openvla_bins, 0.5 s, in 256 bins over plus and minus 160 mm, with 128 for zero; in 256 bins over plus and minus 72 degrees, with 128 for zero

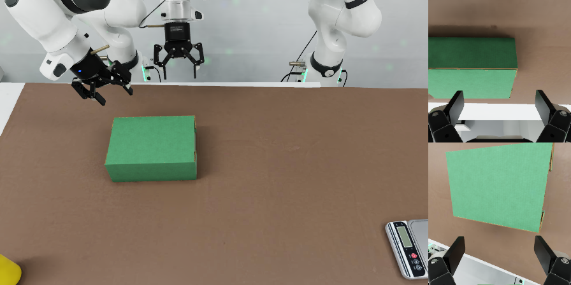R -266 -123 931, 39 54 75, -92 28 28, 88. L -103 -194 1023, 4 96 27, 100 -5 3, 87. Camera 896, 0 -59 -81

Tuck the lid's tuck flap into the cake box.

128 126 126 128 128 128 255 128 128 128 128 128 128 254
